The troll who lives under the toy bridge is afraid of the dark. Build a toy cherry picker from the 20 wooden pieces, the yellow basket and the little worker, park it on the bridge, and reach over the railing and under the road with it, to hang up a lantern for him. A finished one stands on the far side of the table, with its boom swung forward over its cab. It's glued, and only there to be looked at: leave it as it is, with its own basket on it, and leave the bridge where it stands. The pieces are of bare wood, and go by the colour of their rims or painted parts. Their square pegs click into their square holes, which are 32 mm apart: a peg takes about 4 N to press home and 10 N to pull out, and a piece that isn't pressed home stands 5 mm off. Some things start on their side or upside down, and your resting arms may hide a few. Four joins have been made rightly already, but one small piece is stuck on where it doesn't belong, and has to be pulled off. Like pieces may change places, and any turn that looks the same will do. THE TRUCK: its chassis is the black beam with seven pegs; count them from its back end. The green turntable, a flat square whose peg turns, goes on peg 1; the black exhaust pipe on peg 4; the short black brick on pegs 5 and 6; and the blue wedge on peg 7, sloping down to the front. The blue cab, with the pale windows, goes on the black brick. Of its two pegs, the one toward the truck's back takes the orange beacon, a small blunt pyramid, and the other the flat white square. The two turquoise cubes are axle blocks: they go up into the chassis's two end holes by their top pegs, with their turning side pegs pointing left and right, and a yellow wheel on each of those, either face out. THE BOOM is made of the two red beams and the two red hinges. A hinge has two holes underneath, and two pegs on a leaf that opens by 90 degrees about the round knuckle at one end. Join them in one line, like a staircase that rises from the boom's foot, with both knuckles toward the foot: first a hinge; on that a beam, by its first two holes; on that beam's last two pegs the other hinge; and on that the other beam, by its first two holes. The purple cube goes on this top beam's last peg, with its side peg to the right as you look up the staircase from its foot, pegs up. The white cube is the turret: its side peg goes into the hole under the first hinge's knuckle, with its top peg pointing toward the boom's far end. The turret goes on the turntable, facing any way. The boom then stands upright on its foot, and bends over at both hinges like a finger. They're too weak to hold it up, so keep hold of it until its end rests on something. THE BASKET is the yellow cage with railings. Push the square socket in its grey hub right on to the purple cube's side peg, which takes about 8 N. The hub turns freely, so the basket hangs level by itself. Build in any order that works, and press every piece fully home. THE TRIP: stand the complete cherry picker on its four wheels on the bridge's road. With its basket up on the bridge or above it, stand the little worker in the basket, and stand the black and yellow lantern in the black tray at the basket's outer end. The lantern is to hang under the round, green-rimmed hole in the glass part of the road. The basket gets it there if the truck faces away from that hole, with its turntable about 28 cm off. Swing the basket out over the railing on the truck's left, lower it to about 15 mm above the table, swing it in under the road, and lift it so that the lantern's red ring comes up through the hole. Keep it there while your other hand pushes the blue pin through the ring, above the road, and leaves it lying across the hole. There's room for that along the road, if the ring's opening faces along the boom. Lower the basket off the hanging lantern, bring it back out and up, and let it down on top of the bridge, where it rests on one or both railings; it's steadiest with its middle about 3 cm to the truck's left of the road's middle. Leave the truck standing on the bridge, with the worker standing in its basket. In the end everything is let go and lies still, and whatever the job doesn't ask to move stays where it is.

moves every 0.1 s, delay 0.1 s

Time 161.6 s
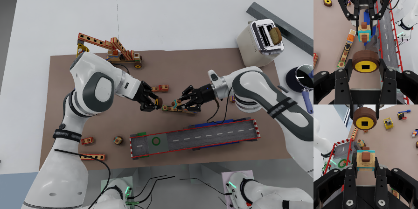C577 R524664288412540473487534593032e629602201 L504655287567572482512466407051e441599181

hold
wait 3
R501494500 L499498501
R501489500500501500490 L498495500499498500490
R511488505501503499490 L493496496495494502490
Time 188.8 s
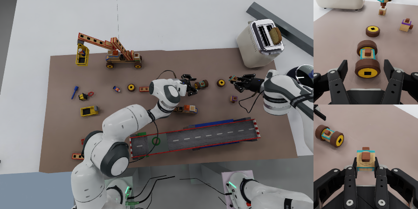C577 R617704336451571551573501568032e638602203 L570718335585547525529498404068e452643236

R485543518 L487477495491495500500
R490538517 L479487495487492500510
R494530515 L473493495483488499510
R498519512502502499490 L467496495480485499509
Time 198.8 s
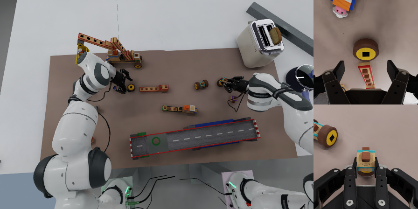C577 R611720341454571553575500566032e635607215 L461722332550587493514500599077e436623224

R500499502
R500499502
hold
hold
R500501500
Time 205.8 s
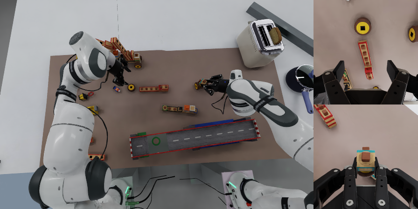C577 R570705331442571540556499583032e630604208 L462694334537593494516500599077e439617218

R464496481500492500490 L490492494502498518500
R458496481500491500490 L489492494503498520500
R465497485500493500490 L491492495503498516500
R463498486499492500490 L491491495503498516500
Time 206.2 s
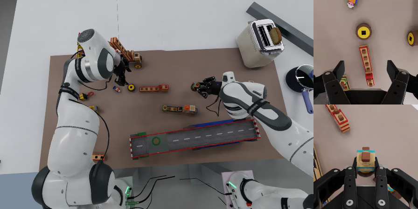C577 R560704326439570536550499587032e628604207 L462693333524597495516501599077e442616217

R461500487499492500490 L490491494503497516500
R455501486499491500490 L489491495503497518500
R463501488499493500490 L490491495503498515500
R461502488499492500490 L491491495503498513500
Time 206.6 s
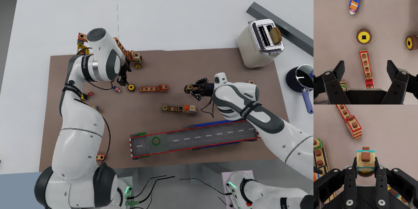C577 R549704323436570531543499590032e626605208 L462692333513599497516501599077e444616216

R460502487499492499490 L490492496503498511500
R454501486500491499490 L489492496503498511500
R463501488499493500490 L489492496503498509500
R462501488500493500490 L491492496502498507500
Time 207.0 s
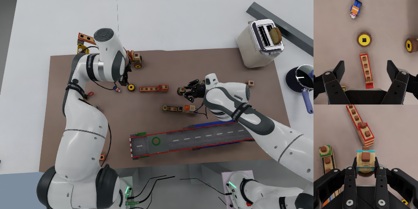C577 R538705319434571526537499593032e623607210 L462692333506600498516501599077e446616215

R461502488500492500490 L491492496502498506500
R455502486500491500490 L490492496502498506500
R463501488499493500490 L490492496502498506500
R461503488499493499490 L493493495502498504500
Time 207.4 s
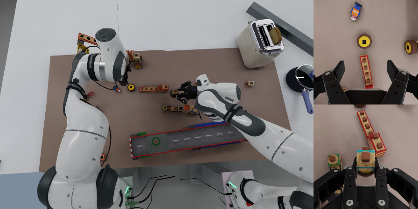C577 R527705316432570522530499595032e620608212 L461692333503600498515501599077e446615215

R459504487499492499490 L496495495501499503500
R454505485499491500490 L498499495
R463504488499492500490 L499502496
R462507488500492500490 L500503498
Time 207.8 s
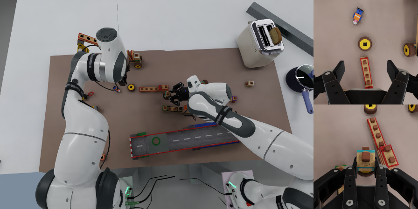C577 R516706313431571517523499597032e617611215 L460689332500600500514500599077e447614213

R460510487500492500490 L500503500
R454511485499491499490
R463509487499492499490
R461511488499492499490
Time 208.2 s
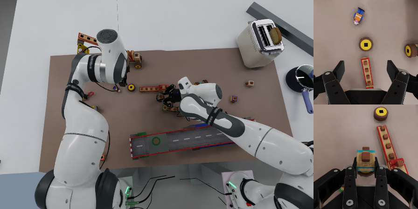C577 R505709310430571512516499599032e613615218 L460690332499600500514501599077e446614213

R460512487500492500490
R458513486500491500490
R464511487500493500490
R467512489500493500490
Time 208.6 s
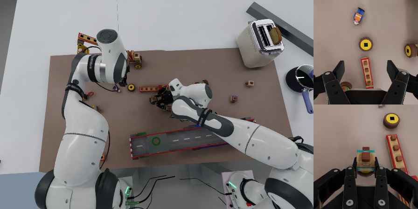C577 R495712307430571508510499600032e608619221 L460690332499600500514500599077e446614213

R472511490499494499490
R475510491499495499490
R477509491499495499490
R480507491500495499490
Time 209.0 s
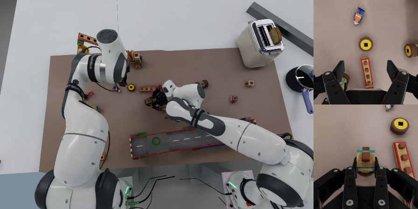C577 R488716305429570504506499600032e605623224 L460690332499600500514500599077e446614213

R482506491500496499490
R486504491500496499490
R487505491500497499490
R489506492500497499490
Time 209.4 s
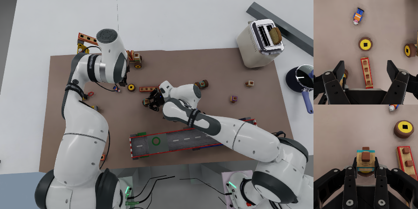C577 R485718305429570503504499600032e603626225 L460690332499600500514500599077e446614213

R489507492500497499490
R490506492500497499490
R491504492500497499490
R492502492500497499490
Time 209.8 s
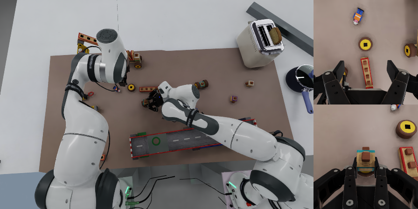C577 R484720304429570502503500600032e602627226 L460690332499600500514500599077e446614213

R492501493500497499490
R493500492500497499490
R493500492
R494500493
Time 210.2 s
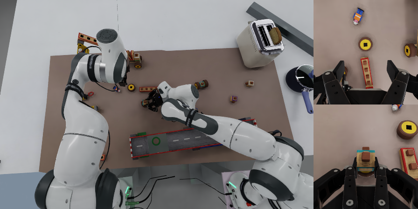C577 R483720304429570501502500600032e602628226 L460690332499600500514500599077e446614213

R497500496
hold
R502501501
R502501502
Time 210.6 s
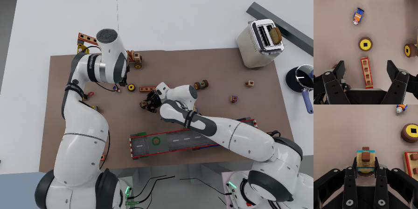C577 R481720302429571500500500600032e601628226 L460690332499600500514500599077e446614213

hold
hold
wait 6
R500502500
R500504500
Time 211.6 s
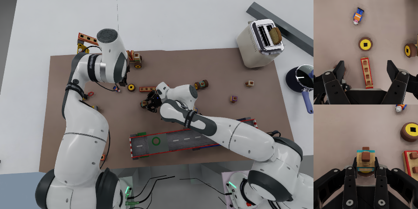C577 R482720303430571500500500600032e601628226 L460690332499600500514500599077e447614213

R500507500
R499509501
R499508501
R499506501
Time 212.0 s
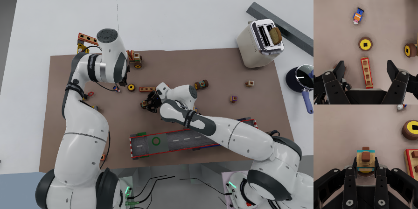C577 R482722302430571500500501600032e601628226 L460690332499600500514500599077e447614213

R499503502
R499501501
hold
hold
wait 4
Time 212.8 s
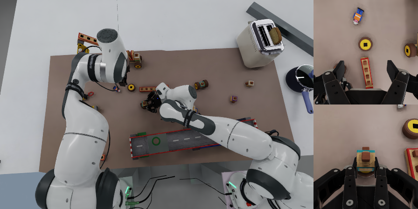C577 R482723302430571500500501600032e600629227 L460690332499600500514500599077e447614213

R500501501501500500515
R500501500501500500515
R501501500501500500515
R501501500501500500512
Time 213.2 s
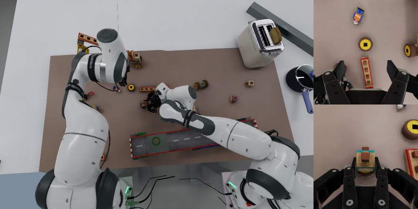C577 R482723303430571501500500600041e600629227 L460690332499600500514500599077e447614213

hold
hold
R501498499
R501498499
R501498499
R501498499
R501498499
R501498499
R501498499
R501498499
R501498499
R501498499
R501498499
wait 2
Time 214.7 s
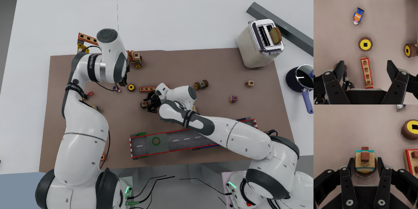C577 R481723303430571501500499600047e600629227 L460690332499600500514500599077e446614213

hold
R501501499
R501501499
R501501499
R501501499
R501501499
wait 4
R501494500 L500501500500500496500
R502489500499501500500 L500502499500500493500
R511479498497504498500 L501504499499500486500
R521472497495507497500 L503506499498500481500
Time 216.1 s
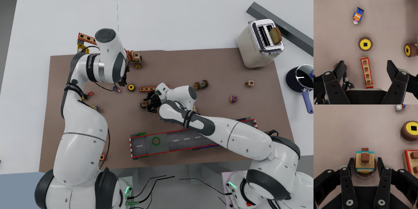C577 R481722303430571502501499600047e601628226 L460690332502600499515500599077e446614213

R534472494493510494540 L503507499497499478500
R544474492492512492540 L503508499497499478500
R545480490492512491539 L504507499497499480500
R547483489491513490527 L505507499498500481500
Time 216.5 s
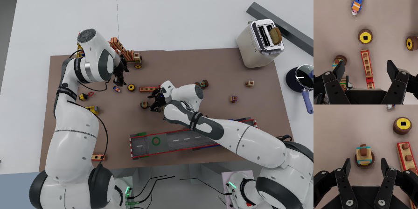C577 R489713303432573504511505599067e605621221 L459692332522597496514500599077e441615215

R548485489491513489514 L507507499498500481500
R545487490492513490500 L507506499498499482500
R545486490492513490500 L506511499498499485500
R546485490492514489500 L506516499498499487500
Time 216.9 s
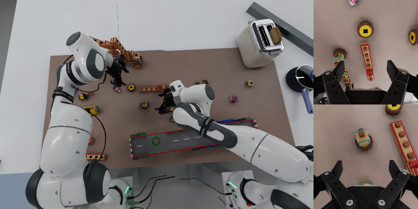C577 R502708301438578507525512596087e610613213 L459694332539592494515500599077e438616217

R544485490492513490500 L506518499499499489500
R545484490492514490500 L506524499499499492500
R546483491491514490500 L505529499499499495500
R544484492492513490500 L505530500500499496500
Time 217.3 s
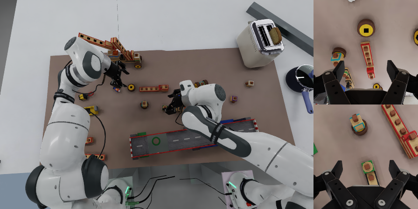C577 R515704299445583508540518590087e616607206 L459699332547588492515501599077e436618219

R544483492492514490500 L506532502501498497500
R545483492492514490500 L505534502502498497500
R542484492493514490500 L504532502502498498500
R544483493493514490500 L503532502502498498500
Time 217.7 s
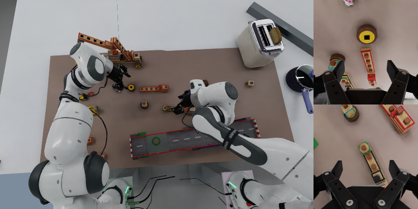C577 R526699298452587507552522583087e621603201 L460708331548587491516502599077e436620221

R545482494492515490500 L503531502501498498500
R544482495493514490500 L503529502501497498500
R546482496493514490500 L503524502501497498500
R548481497493515490500 L503519502502497498500
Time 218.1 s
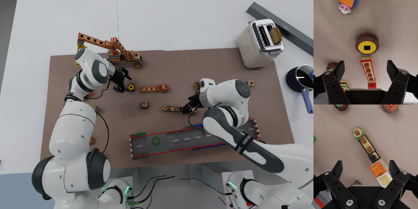C577 R540694295460592505566525571087e626600195 L460718331548587491516502599077e436622223

R546483497493515490500 L503514502502498499500
R548482498493515489500 L503508502502498499500
R549481498493515489500 L503504502502498499500
R547482499494515490500 L502503502502498499500
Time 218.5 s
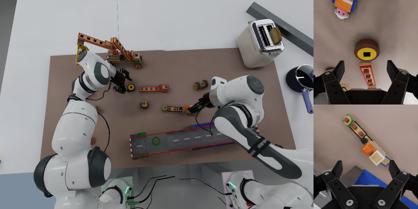C577 R551689293467594502575526561087e630599190 L460722331548587491516502599077e436623224

R548481500494515490500 L502502502502498499500
R549480501494516489500 L502502502502498499500
R547481501494515489500 L502502501502498499500
R547479502494515489500 L502502500
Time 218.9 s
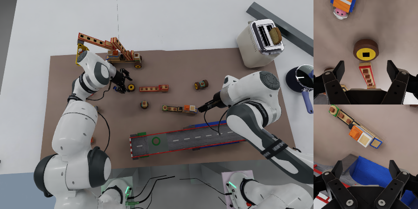C577 R565684290475597497586524545087e635597186 L460722332548587492516501599077e436623224

R548477504494516489500 L502501499
R546478505494515489500 L502499499
R548477506494516488500 L501498499
R549477506494516488500 L501497498
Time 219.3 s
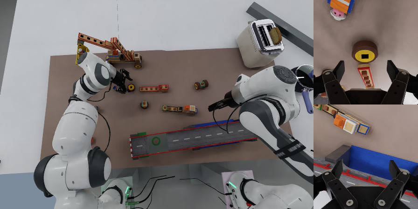C577 R578680287481598491593521531087e637597183 L461723332549587493514500599077e436623224

R547478506494516488500 L501497498
R549477506494516488500 L501497498
R550477506494516488500 L500497498
R549477507494515488500 L500498498
